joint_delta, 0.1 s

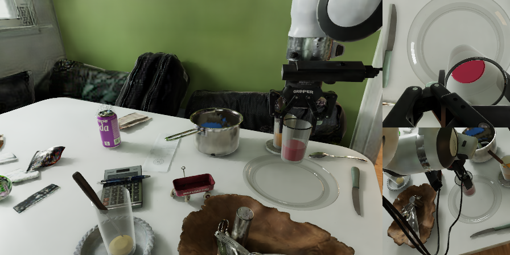R joints -36 8 38 -138 -8 144 60, 494 26 154, -2 1 -100, 80 61 -1, 68. Camera 229 557 428, 71 -56 -43, -63 -78 -3

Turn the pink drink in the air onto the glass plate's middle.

R523550471494423554567460
